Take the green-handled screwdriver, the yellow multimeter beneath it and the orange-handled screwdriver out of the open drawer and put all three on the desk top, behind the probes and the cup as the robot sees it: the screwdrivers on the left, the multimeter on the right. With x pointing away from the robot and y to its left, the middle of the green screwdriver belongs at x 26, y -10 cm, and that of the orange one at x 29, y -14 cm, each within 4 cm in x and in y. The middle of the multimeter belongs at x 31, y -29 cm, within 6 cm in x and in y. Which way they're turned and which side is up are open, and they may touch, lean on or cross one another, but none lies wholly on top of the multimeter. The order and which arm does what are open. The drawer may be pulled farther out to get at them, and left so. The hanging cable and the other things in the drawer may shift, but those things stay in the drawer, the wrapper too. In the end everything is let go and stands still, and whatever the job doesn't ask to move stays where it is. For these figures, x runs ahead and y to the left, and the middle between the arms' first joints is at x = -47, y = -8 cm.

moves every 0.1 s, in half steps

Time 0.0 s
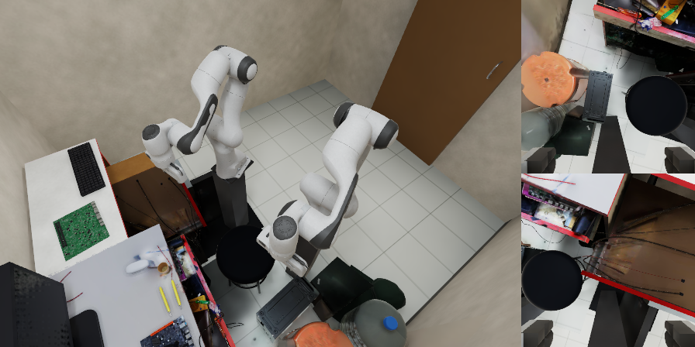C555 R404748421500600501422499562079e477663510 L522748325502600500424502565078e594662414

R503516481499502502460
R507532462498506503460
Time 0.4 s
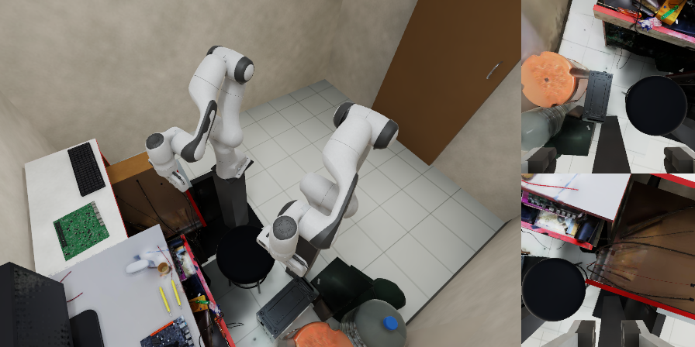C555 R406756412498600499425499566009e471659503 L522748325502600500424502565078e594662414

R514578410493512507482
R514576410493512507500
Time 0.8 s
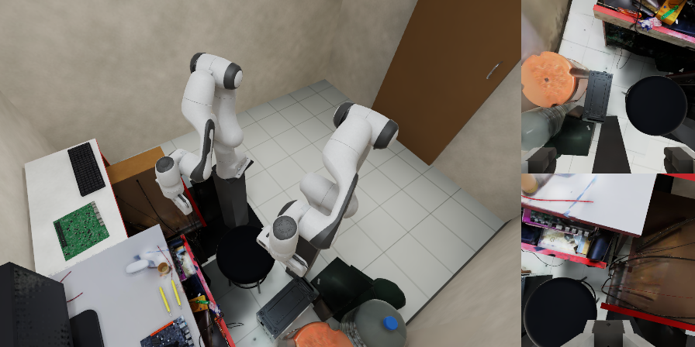C555 R410772394492600494431499572000e459656483 L522748325502600500424502565078e594662414

R513574411495512508500 L481514493499508502460
R513574411495512508500 L462526486498516503460
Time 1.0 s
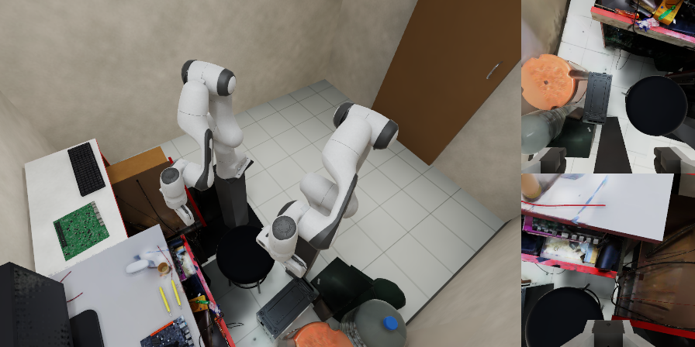C555 R412780385489599492434499575000e452657472 L520749324501600499426502568052e593661412

R511574410495512508500 L434548473497526505461
R512574409493512507500 L421554467497534505483
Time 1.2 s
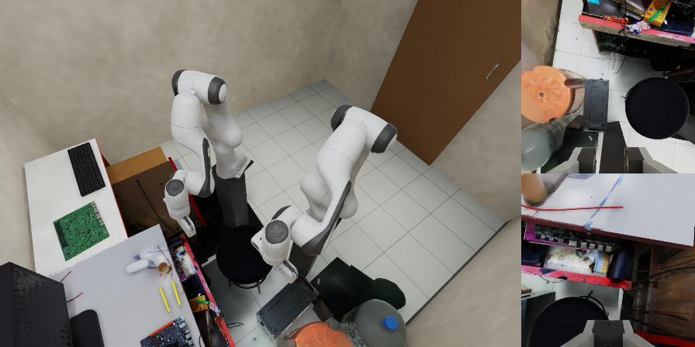C555 R413788376487599491437499578000e444660461 L513755322500600497434502575021e588659405

R511574410493512507500 L415558466496536507500
R512574409495512508500 L417556467496534507500
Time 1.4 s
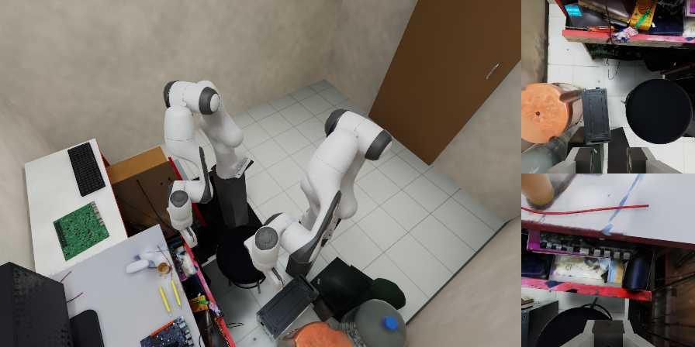C555 R415795367484598489441499581000e438665451 L505761319497600496445502584023e581656396

R512574409494512510500 L418556465496534507500
R512574409492512509500 L418556465496534507500
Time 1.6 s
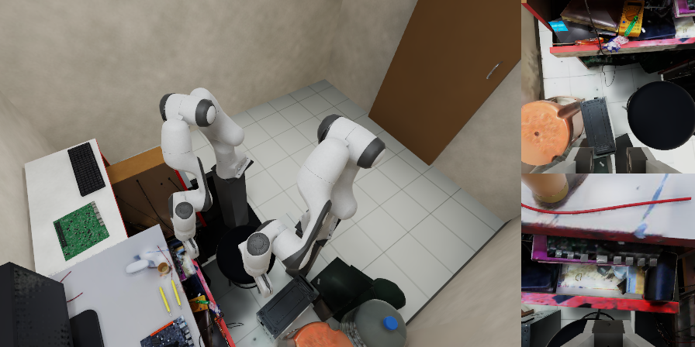C555 R417803358481597488445500583000e435671441 L496767315494600494457503590023e573656388

R506580423493510507500 L416556464496534507500
R497586437496508507500 L418556465496534507500
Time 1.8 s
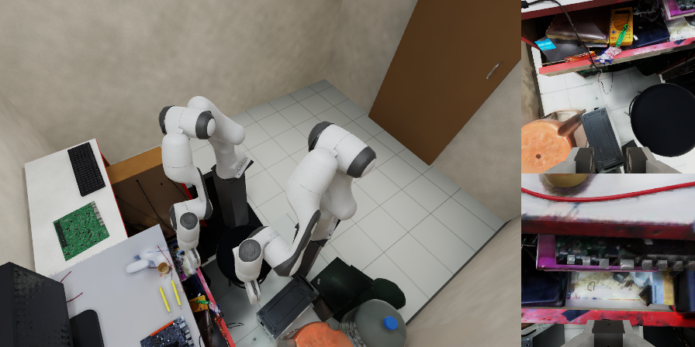C555 R417812350478597487448500585000e435678432 L488773312491599493469503595023e564657380

R486584463498504503500 L416556464496536507500
R483584478 L415558466496536507500
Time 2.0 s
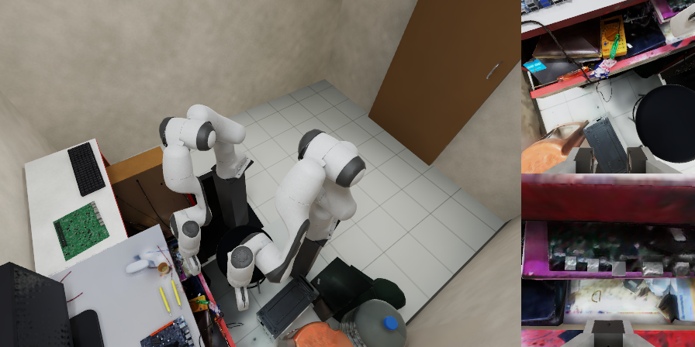C555 R416820347477596487449500586000e434685425 L479779308488599493482505598023e556659373

R485568493 L415558466496534507500
R492554495 L415556466497534505500
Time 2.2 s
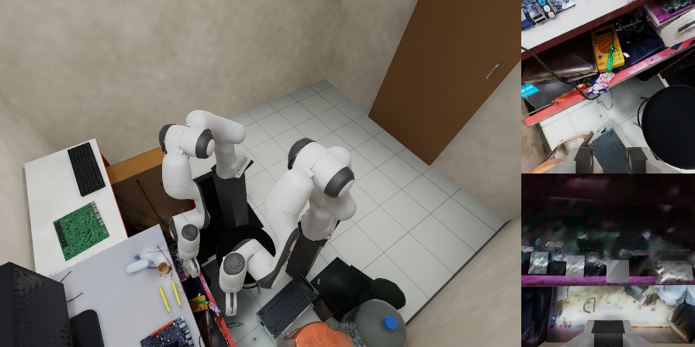C555 R415827347477596486449500586000e434691421 L471785305485599493495506600023e548663367

R500538496 L429546470499528506500
R502534497 L445538475500522504500
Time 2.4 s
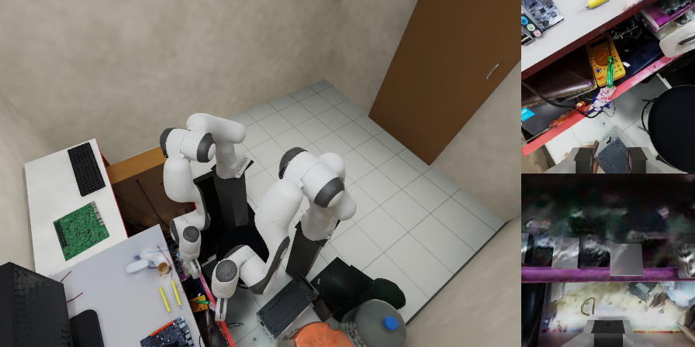C555 R415831347477596486449500586000e434693419 L464790302483598494505507600023e542667362

R499520497 L475516487498512503500
R498508499 L490504496
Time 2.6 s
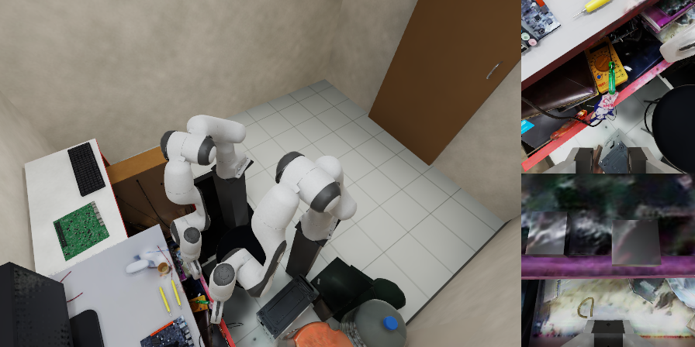C555 R415833347477596486449500586000e435695418 L462791301482598494508507599023e540669360

R499496497
hold
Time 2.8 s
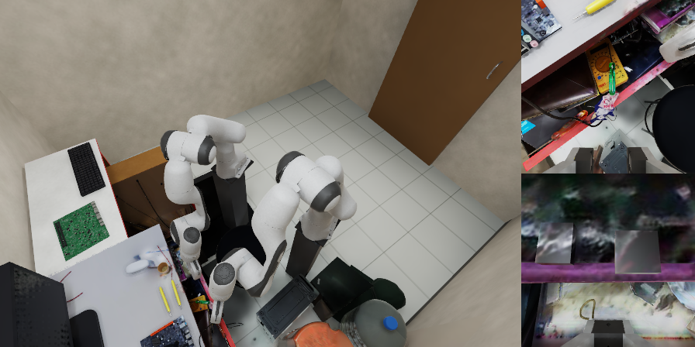C555 R415833346477596486449500586000e435695418 L462791301482598494508508599023e540669360

hold
R514502509
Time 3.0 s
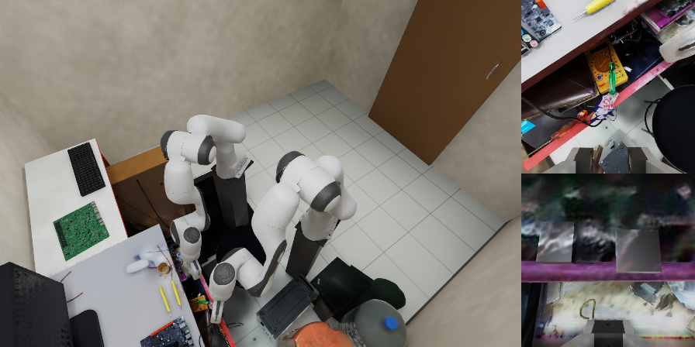C555 R415833347477596486449500586000e435695418 L462791301482598494508508599023e540669360

R529500518
R539500524
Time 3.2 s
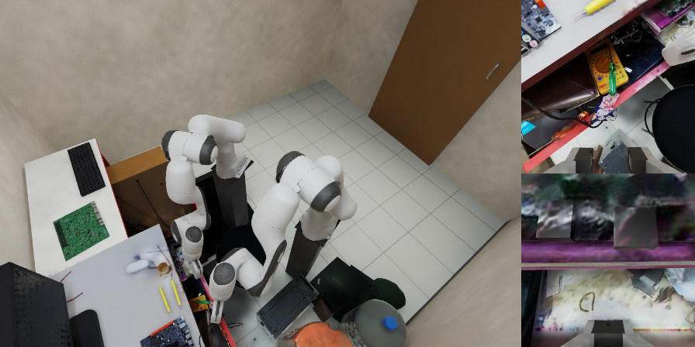C555 R417833348476596486449500586000e437694418 L462791301482598494508508599023e540669360

R546498529
R550500529
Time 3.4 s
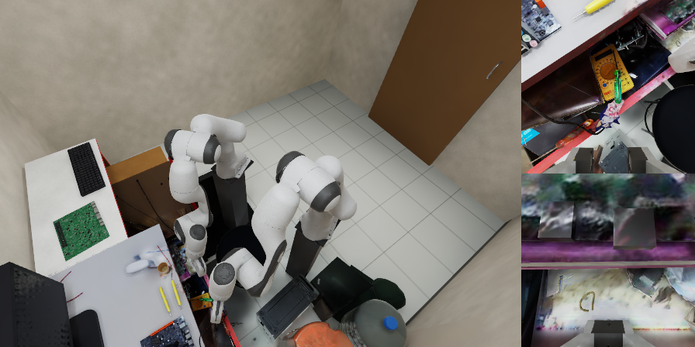C555 R421833350476596486449500586000e440693418 L462791301482598494508508599023e540669360

R545500526
R527500517
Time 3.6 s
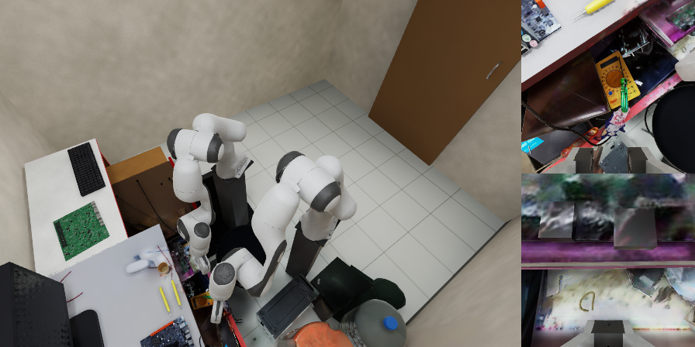C555 R425833352476596486449500586000e442692418 L462791301482598494508508599023e540669360

R517500511
R510500506
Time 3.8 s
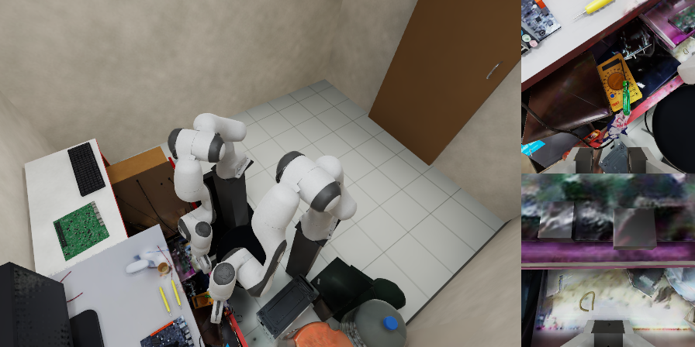C555 R426833353477596486449500586000e443692418 L462791301482598494508508599023e540669360

R505494503e516494501
R502488501e511490505
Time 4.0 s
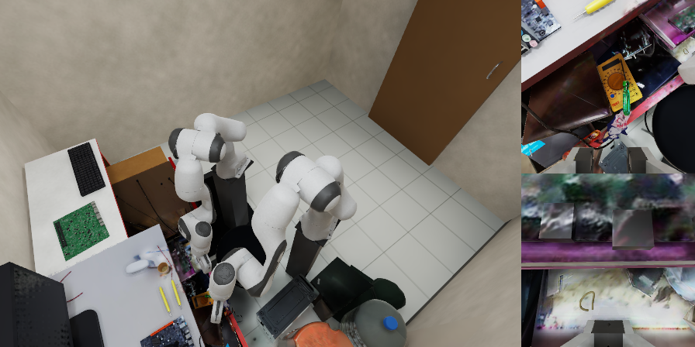C555 R426832353477596486449500586000e444691418 L462791301482598494508508599023e540669360

R502470501
R500454500
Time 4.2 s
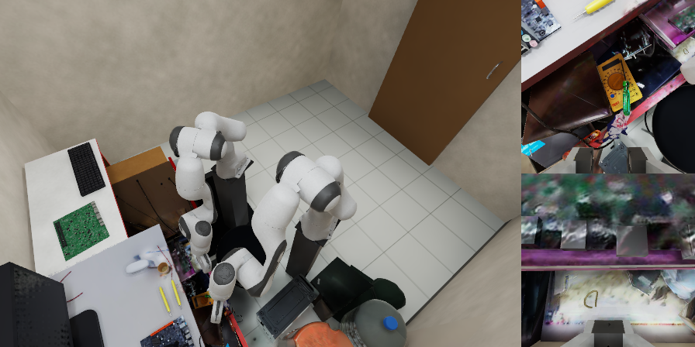C555 R426829353477596486449500586000e445689420 L462791301482598494508508599023e540669360

R499466502
R501490503
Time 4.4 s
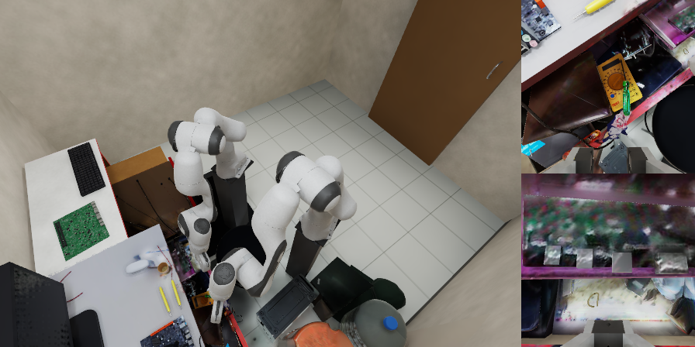C555 R426825353476596486449500586000e444686422 L462791301482598494508508599023e540669360

R503510502
R501506498
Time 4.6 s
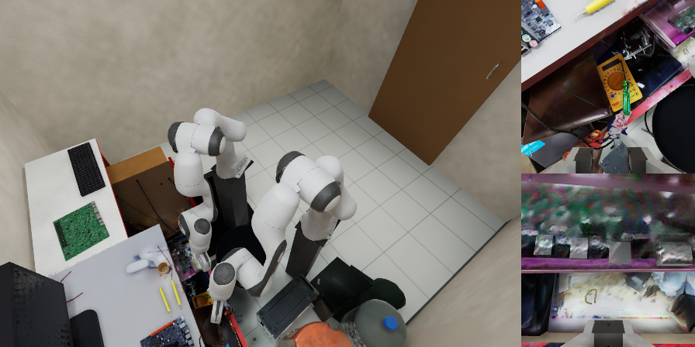C555 R426826353477596486448500586000e444687422 L462791301482598494508508599023e540669360

R498498496
hold
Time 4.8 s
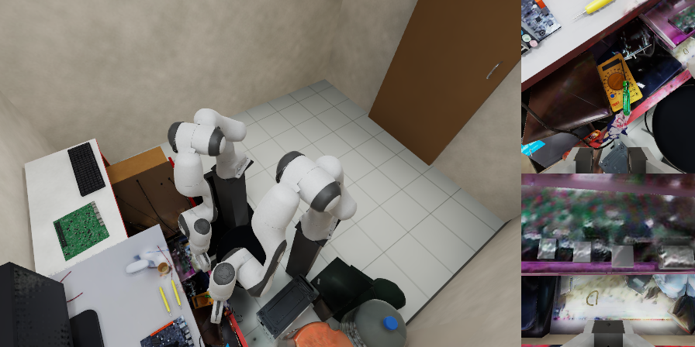C555 R426826353477596486449500586000e444687422 L462791301482598494508508599023e540669360

hold
hold
R497486508501502498500
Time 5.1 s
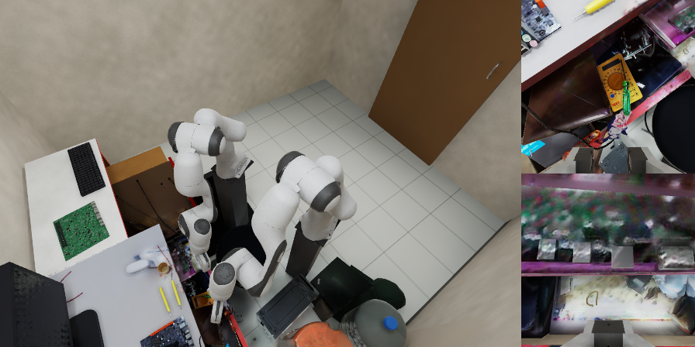C555 R426826353477596486449500586000e444686422 L462791301482598494508508599023e540669360

R497470517502504497500
R493444531503506495500 L486516515
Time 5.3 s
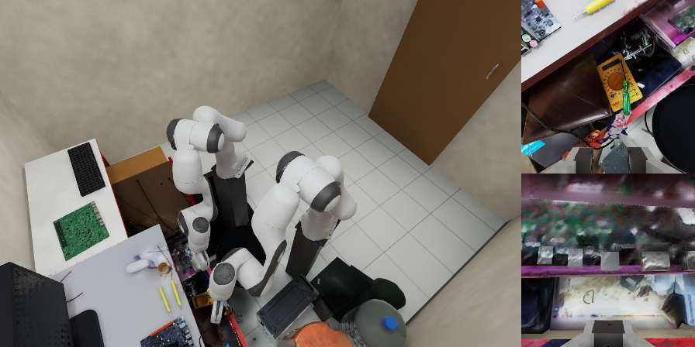C555 R425822355478597487451500587000e442683425 L461791301482598494508508599023e540669360

R490432539504506493500 L471532527
R491426544505506492500 L450560542
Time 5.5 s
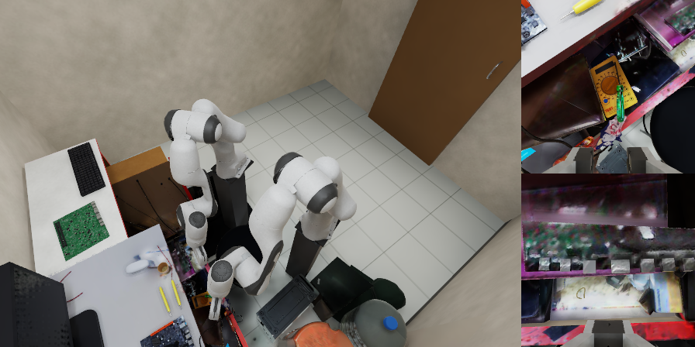C555 R424815359480597489453500588000e440677432 L458795305482598494508507599023e537671360

R491428544506508490500 L443576542
R495442535505506492500 L457576523
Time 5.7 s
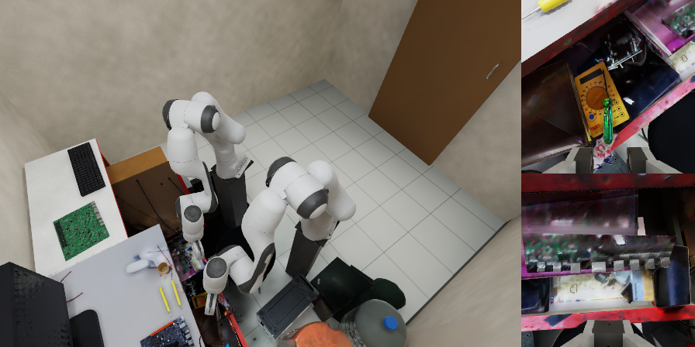C555 R423807363483598492455500589000e439671439 L452804310482598494508507599023e531676358

R496456526504504493500 L476568504
R500482512 L494532491
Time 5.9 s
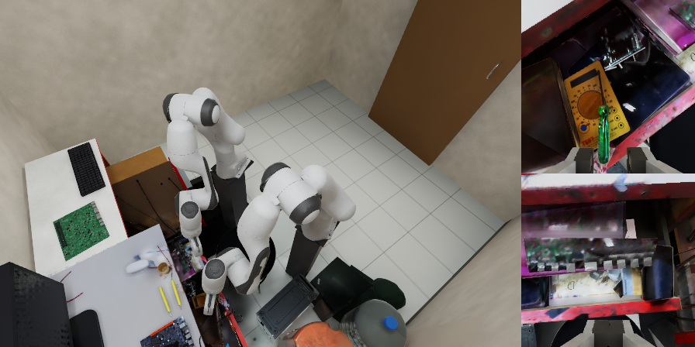C555 R423804365484599493456499590000e439669443 L451810310482598494508507599023e527679356

R500496504 L496508495
L497492501
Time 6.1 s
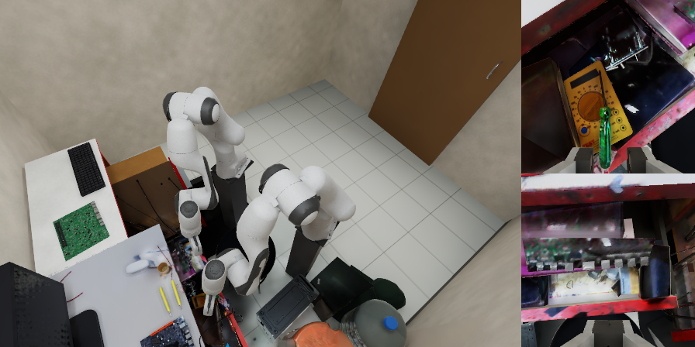C555 R422803366485599493456499590000e439668444 L450810310481598494508508599023e526680356

hold
hold
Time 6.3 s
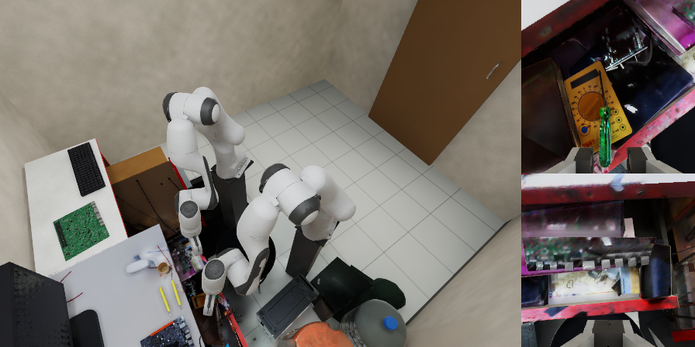C555 R423804366485599493456499590000e439668444 L450810310482598494508508599023e527680356

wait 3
L496514495
L492530495
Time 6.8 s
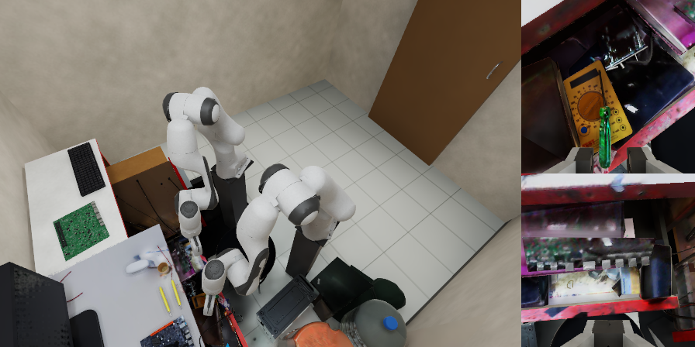C555 R423804365485599493456500590000e439669444 L450811310482598494508508599023e526681355

L490540494
L489538495500502500500
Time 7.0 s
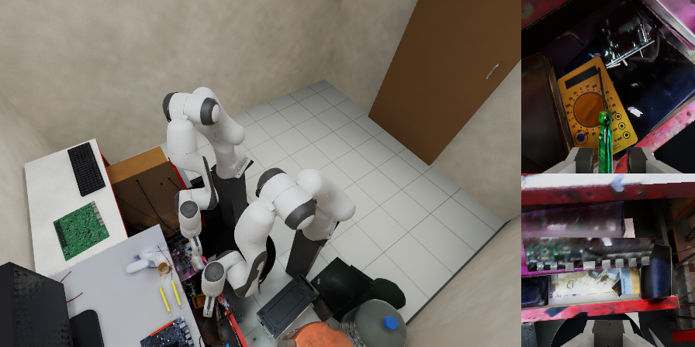C555 R423804365485599493456500590000e439669444 L449816309482598494508508599023e523684354

L490530496
L490530496
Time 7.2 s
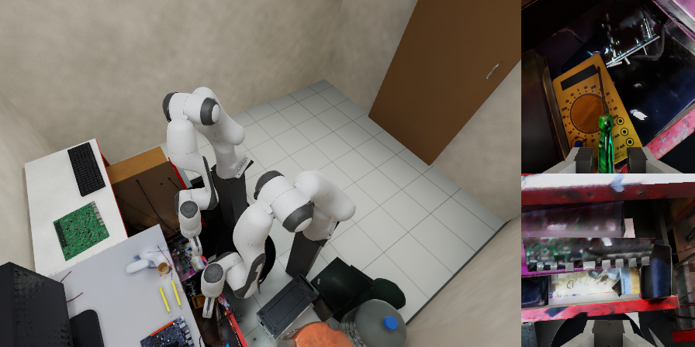C555 R423804365485599493456500590000e439669444 L449819309482598494508507599023e522686353

L494522499
L497514498
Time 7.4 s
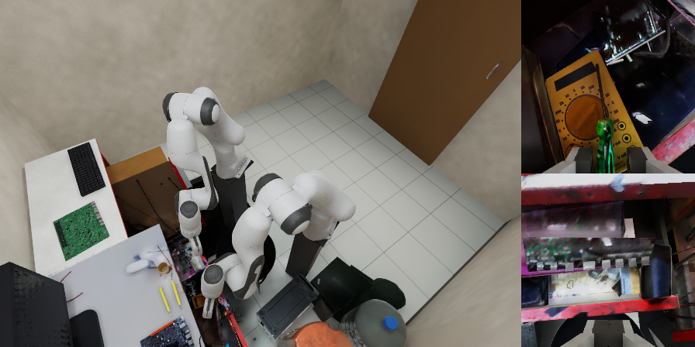C555 R423804365485599493456500590000e439669444 L448821309482598494508508599023e521688352

L498502499500500500476
L498500499500500500476
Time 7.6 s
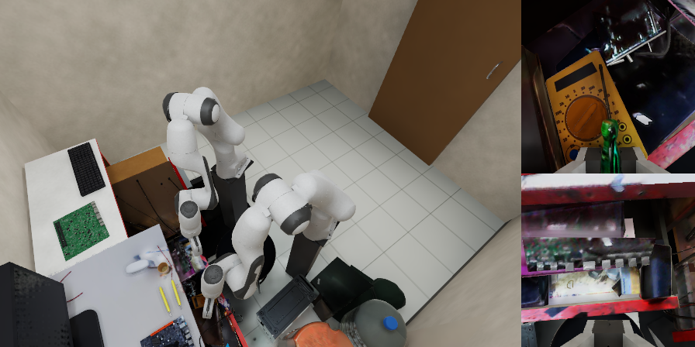C555 R423804365485599493456500590000e439669444 L448821309482598494508508599012e521688352

L500500500500500500487
L500500500500500500487
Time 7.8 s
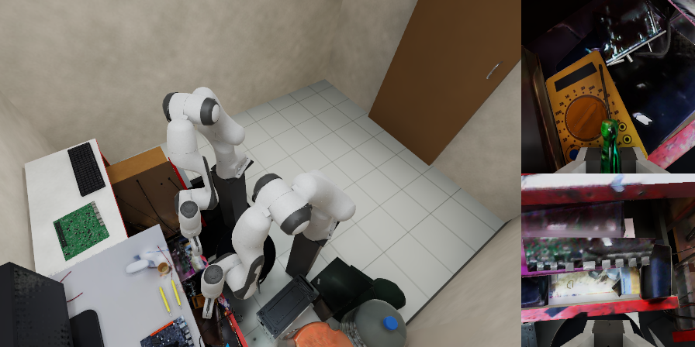C555 R423804365485599493456500590000e439669444 L448821309482598494508508599012e521688352

L500500500500500500487
L504478500
L508456503
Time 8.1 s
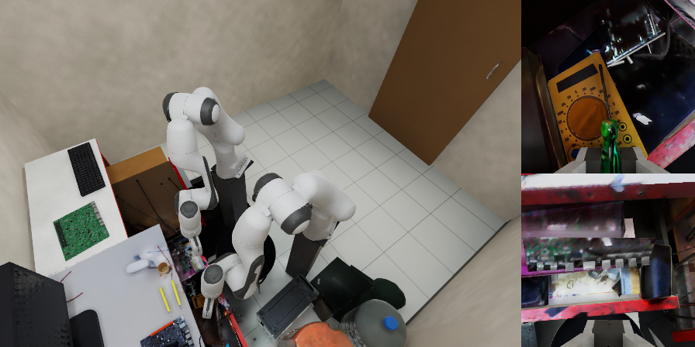C555 R423804365485599493456500590000e439669444 L448819309482598494508508599012e522686353

L516422508
L521406511
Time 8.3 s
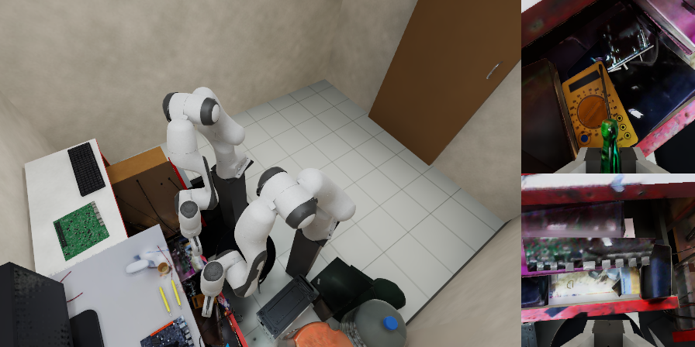C555 R423804365485599493456500590000e439669444 L449811309482598494508508599012e526681355

L519418512
L516438512
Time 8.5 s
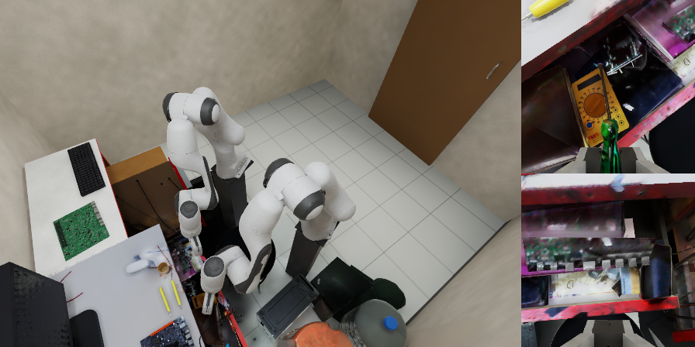C555 R423804365485599493456500590000e439669444 L451802310482598494508508599012e530675359

L507474507
L505492503
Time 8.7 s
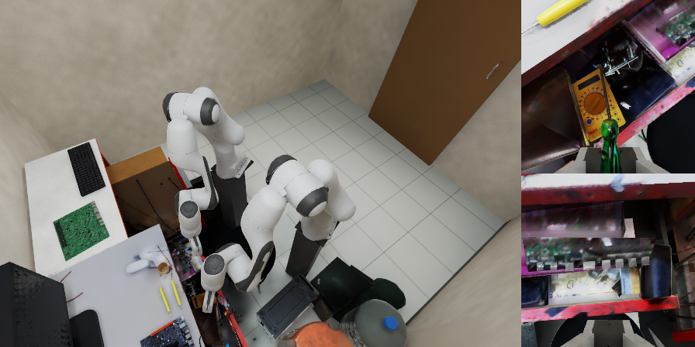C555 R423804365485599493456500590000e439669444 L452800311482598494508508599012e532674360

hold
hold
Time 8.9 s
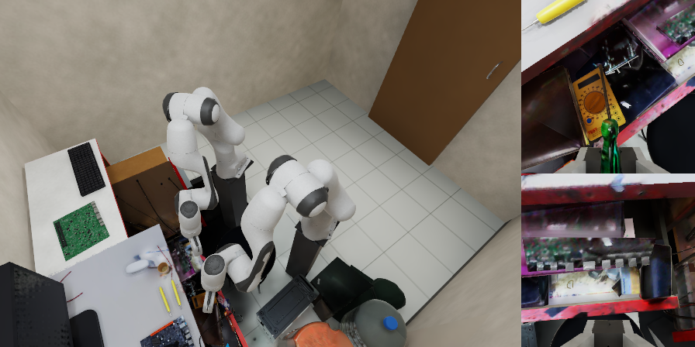C555 R423804365485599493456500590000e439669444 L452800311482598494508508599012e532674360

hold
hold
hold
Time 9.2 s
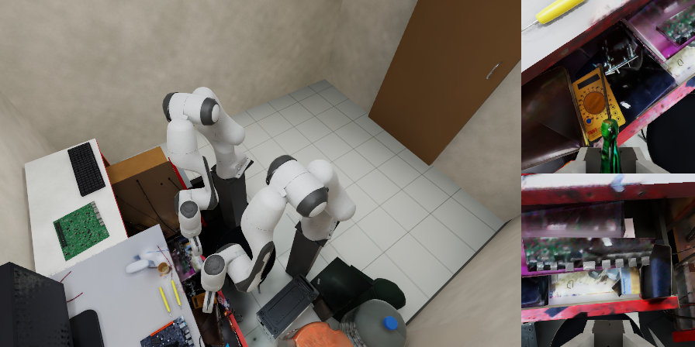C555 R423804365485599493456500590000e439669444 L452800311482598494508508599012e532674360

L488480497500514500490
L475460494499526502490
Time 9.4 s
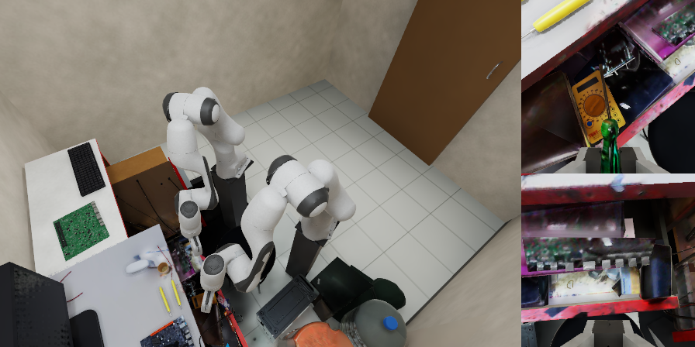C555 R423804365485599493456500590000e439669444 L450798311481598494515508598012e533673359

L454456483499532502490
L441468477500536500490
